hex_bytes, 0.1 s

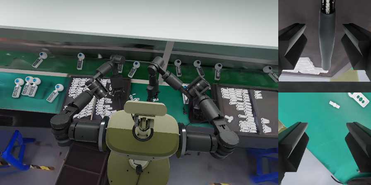R 129 1108 547, 12 99 -9, 63 0 78, 44. L -145 1222 616, 8 84 -54, 99 1 16, 41. Camera 1249, 2 88 48, 100 -2 0

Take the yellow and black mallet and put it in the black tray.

8008008008008008006C28017E88068078017FE746
